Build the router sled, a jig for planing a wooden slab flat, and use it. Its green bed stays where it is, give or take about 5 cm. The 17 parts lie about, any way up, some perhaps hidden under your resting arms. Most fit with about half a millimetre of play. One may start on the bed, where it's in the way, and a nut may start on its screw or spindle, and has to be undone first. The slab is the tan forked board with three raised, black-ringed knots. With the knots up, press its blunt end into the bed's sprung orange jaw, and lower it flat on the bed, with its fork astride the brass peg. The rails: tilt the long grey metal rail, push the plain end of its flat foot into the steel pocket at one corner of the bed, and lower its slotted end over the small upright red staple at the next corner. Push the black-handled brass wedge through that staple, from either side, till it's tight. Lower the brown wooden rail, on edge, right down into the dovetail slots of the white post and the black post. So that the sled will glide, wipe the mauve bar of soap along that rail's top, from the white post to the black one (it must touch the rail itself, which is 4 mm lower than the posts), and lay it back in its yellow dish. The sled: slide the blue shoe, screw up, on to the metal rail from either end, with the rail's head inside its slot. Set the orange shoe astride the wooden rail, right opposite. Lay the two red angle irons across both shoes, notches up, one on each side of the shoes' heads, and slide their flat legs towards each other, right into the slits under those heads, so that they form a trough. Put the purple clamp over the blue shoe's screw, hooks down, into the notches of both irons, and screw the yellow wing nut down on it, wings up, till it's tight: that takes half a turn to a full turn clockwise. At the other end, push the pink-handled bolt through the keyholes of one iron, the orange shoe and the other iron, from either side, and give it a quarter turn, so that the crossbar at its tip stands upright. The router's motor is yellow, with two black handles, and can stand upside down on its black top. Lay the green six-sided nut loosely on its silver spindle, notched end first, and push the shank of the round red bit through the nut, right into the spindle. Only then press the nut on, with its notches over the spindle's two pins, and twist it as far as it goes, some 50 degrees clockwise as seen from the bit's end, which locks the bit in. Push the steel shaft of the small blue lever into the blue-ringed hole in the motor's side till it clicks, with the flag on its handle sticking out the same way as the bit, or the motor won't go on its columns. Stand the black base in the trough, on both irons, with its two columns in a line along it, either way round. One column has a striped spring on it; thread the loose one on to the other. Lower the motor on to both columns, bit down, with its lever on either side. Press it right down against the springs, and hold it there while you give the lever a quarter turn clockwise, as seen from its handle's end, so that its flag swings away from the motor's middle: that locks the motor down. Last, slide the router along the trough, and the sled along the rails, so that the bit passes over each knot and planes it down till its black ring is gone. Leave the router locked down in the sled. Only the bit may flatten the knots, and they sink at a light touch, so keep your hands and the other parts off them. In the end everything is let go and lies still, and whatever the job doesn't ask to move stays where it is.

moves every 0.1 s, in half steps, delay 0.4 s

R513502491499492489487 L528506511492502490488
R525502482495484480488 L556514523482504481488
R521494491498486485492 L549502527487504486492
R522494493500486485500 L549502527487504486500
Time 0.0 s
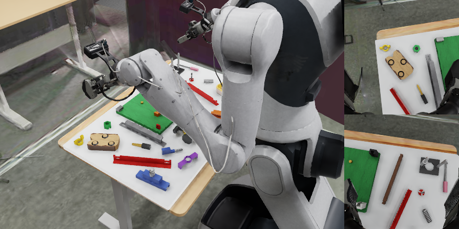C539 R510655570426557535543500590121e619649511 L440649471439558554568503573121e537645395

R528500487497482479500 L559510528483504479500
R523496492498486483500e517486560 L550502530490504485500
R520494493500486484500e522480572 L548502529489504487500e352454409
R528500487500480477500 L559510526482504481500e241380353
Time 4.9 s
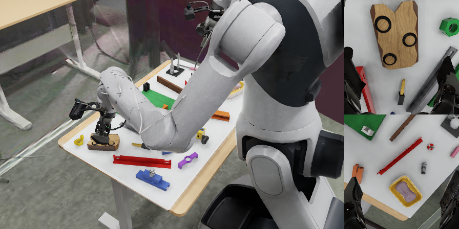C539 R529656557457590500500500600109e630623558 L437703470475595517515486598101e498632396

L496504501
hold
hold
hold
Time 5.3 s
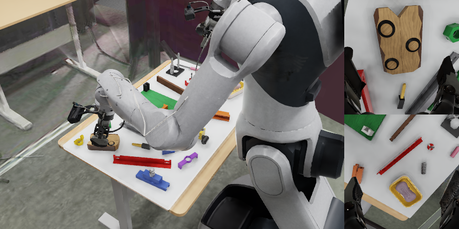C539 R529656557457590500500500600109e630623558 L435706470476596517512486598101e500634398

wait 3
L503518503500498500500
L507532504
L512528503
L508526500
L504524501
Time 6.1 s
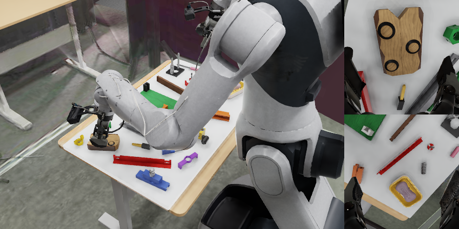C539 R529656557457590500500500600109e630623558 L435707470476595517511485598101e500634399

L504520501e514510516
L500516500e512508518
L500518500
L499518498
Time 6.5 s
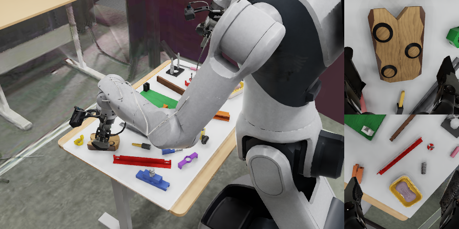C539 R529656557457590500500500600109e630623558 L436712471475595517511485598101e502635402

L498514501
L497512503
L498514501
L498508499
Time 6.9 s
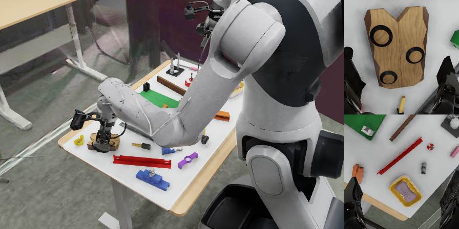C539 R529656557457590500500500600109e630623558 L436715471476596517511485598101e503636404

L498502499500500500460
L498500501500500500460
L500500500500500500460
L501500498500500500460
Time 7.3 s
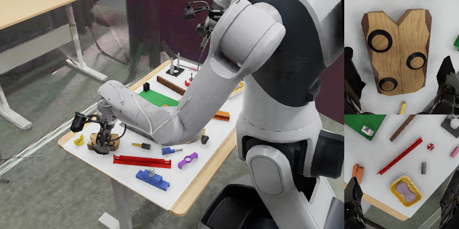C539 R529656557457590500500500600109e630623558 L435718471476596517511485598101e503636406

L501500498500500500460
L501500498500500500460
hold
hold
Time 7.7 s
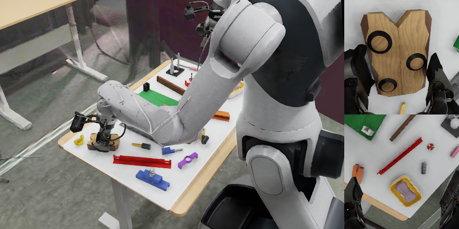C539 R529656557457590500500500600109e630623558 L435718472476596517511485598074e503636406

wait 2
L501470502
L502442507
L521432539501512504490
L546438568501522504490
L554462578503522505490
L544482569503520505490e519512532
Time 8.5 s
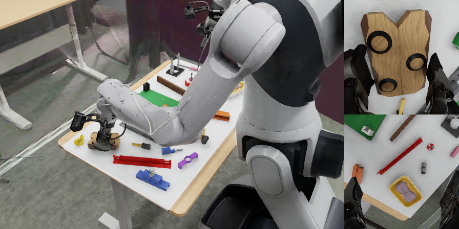C539 R529656557457590500500500600109e630623558 L436714471477596517510485598074e503636405

L546496562501518502490e523514537
L532498542502510501490
L531498539499510502490
L537496549499514502490
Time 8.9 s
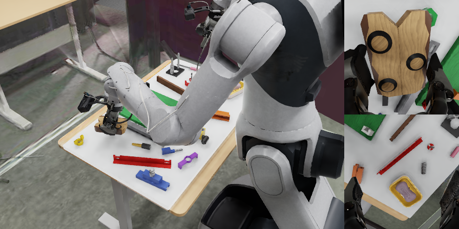C539 R529656557457590500500500600109e630623558 L443704483476595520522485596074e503636405

L549494567501518502490
L527496540501512502490
L529498541499512502490e515504529
L532498550499514502490e518504536
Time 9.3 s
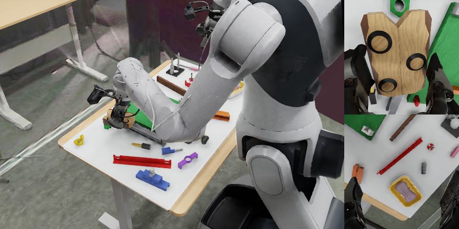C539 R529656557457590500500500600109e630623558 L450704492477595523531485594074e506637410

L549496567502518501490
L527498540501512502490
L529500541501512502490
L534502550499514504490
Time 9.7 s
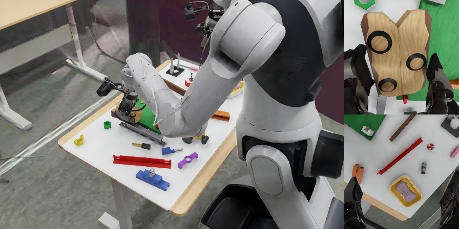C539 R529656557457590500500500600109e630623558 L457703501478594525540485590074e507638415

L544502561501516504490
L528500543501512502490
L521504530499510502490
L519506530499508502490
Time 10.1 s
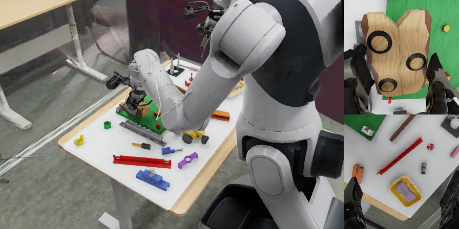C539 R529656557457590500500500600109e630623558 L464704510480594528549485586074e509638421

L520506532499508502490
L516506525499506502490
L511504520501506502490
L510504517
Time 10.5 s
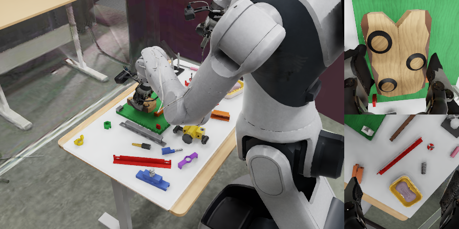C539 R529656557457590500500500600109e630623558 L470704518481594530556485582074e511637426

L509504515500504500490
L510502515
L509502515499504502490
L509502515
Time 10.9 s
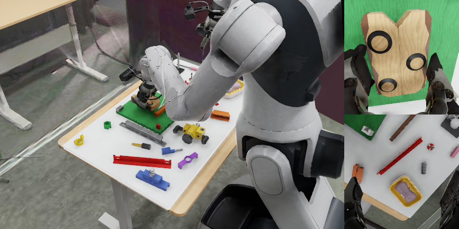C539 R529656557457590500500500600109e630623558 L473706522481593531559485579074e512636430

L504500509
L500498506
hold
hold
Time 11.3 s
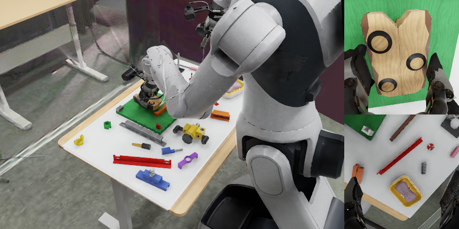C539 R529656557457590500500500600109e630623558 L475707525482593531561486578074e512636431

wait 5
L499508502502502501490
L501518504
L504526501
L504526499
L503516497
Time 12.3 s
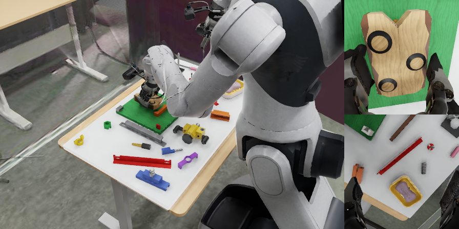C539 R529656557457590500500500600109e630623558 L475707526481593532562486578074e513635433

L505510495
L508510494
L512508493
L513504491
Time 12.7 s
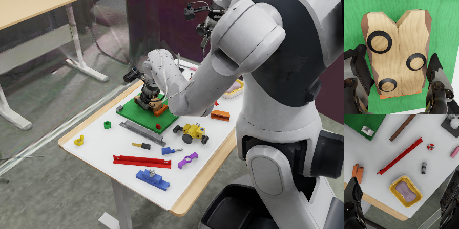C539 R529656557457590500500500600109e630623558 L475711526481593532562486577074e513635433

L513502489
L516504488
L513506491
L508506494
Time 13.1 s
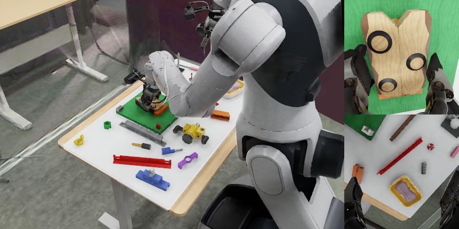C539 R529656557457590500500500600109e630623558 L476712526481593532562486577074e514636433

L507506496
L507506496
L507506496
L507506496
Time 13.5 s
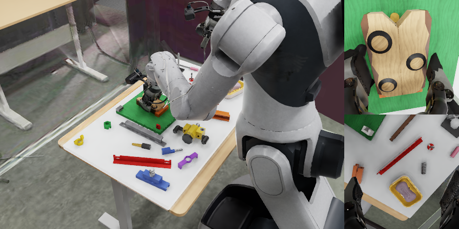C539 R529656557457590500500500600109e630623558 L478711525481593533562486577074e515637431

L507506496
L507506496
L505504495
L503502497
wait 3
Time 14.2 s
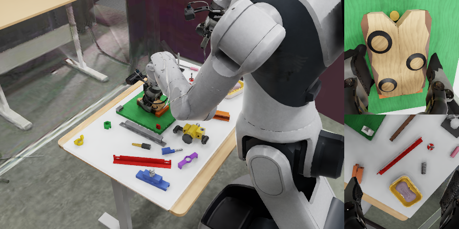C539 R529656557457590500500500600109e630623558 L478712524481593532562486577074e515637431

L500504500497500495490
L500508500494500490490
L498508501492500490490
L498508501492500490490
L497504503495500495490
hold
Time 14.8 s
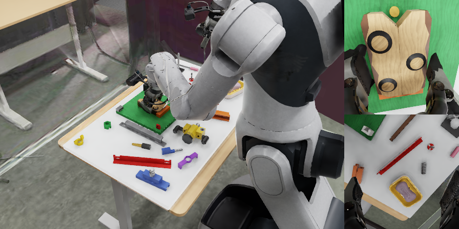C539 R529656557457590500500500600109e630623558 L479713524484594531562485577074e515637432

hold
hold
hold
L500500500500500500528
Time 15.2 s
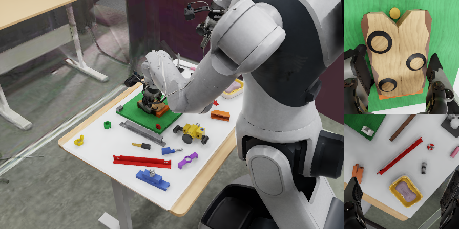C539 R529656557457590500500500600109e630623558 L479714524489596527561485578074e513634435

L500500500500500500528
L500500500500500500524
L498498501500500500507
L495498503
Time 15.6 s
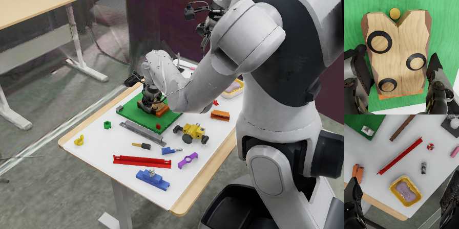C539 R529656557457590500500500600109e630623558 L479714524489596527561485578075e513634436

L495498503
L495496505
L499466498
L501438490
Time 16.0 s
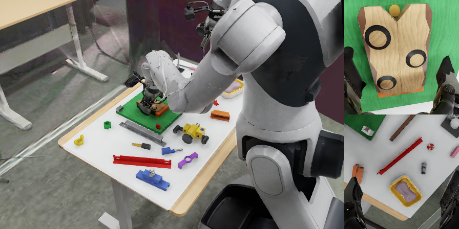C539 R529656557457590500500500600109e630623558 L479715524490596526561485578100e513634435

L487442470495500497460
L474460448486500490460
L469476461489498493465
L467484462487498493484
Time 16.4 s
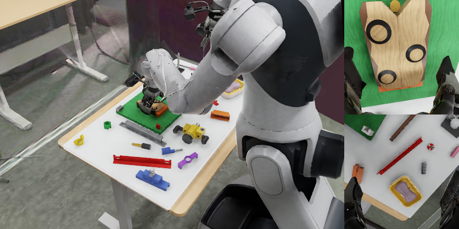C539 R529656557457590500500500600109e630623558 L480711523491596526561485578100e512634434

L466492448479498484494
L459492450481496487500
L459496450483496487500
L464502447481498487500e455466507
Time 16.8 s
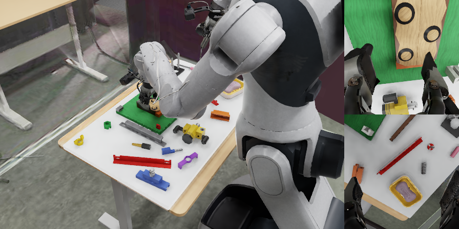C539 R529656557457590500500500600109e630623558 L478705514497598518560487579058e507634430

L460504448480498489500e454462509
L468498471489500495500
L476500479493498496500
L481502476491498494500
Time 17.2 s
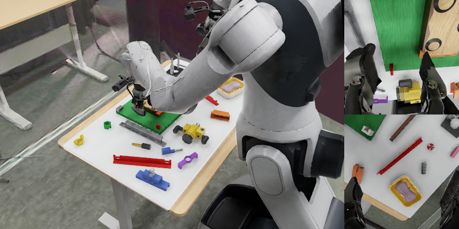C539 R529656557457590500500500600109e630623558 L473705503510599504558491581055e501629431

L481502476491498494500
L483498485493500496500e479476509
L487498488495500497500e480476507
L479498486494500500500
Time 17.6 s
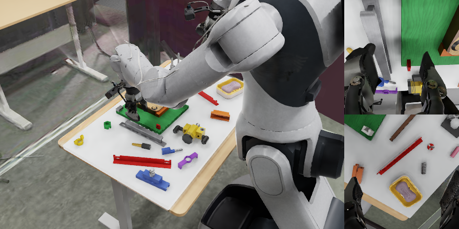C539 R529656557457590500500500600109e630623558 L469706495516599494557495582055e495625432

L483500487496500499500
L488498491496500499500
L488498491497498497500
L489498495
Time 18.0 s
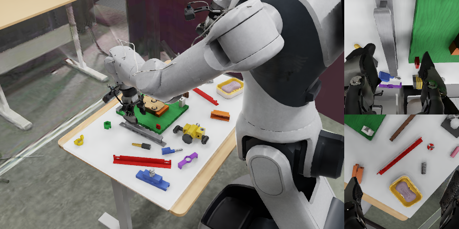C539 R529656557457590500500500600109e630623558 L467706492520597489556497582055e493621434

L492498500
L495496503e491488502
L495496505e491488502
L487496501
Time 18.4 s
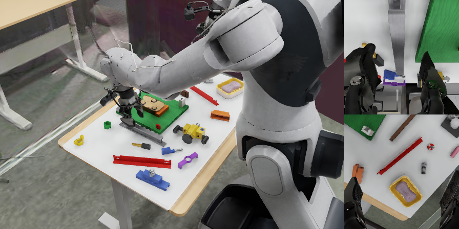C539 R529656557457590500500500600109e630623558 L465707489522597486556499583055e492619436

L493496502
L495498503
L495498503
L495498503
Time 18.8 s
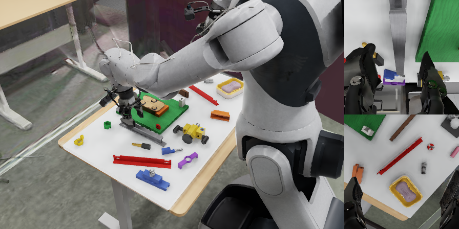C539 R529656557457590500500500600109e630623558 L465707489523596487556498583055e491618436

L495498503
L495498503
L495498503
L495498503
